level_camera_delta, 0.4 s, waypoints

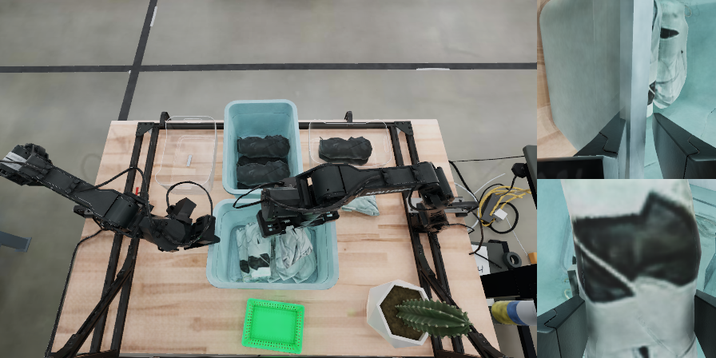R 41 719 199, -25 97 -1, 93 24 28, 55. L -152 760 172, 70 72 0, 72 -70 0, 15. Camera 934, -1 91 41, 100 1 0

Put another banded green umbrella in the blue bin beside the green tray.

R446547484496526502459 L500500500500500500485
